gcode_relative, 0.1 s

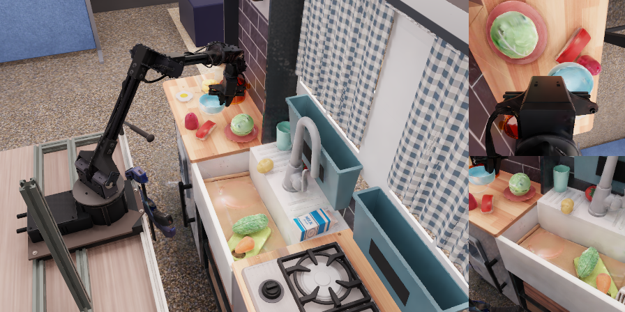R 357 249 76, -14 14 -98, -97 17 16, 6. Camera 55 -650 742, 25 69 -68, 94 -34 0

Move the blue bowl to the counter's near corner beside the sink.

G91 G1 X-14.3 Y-15.4 Z-1.7 A-0.3 B0.1 C-0.1 S0.0
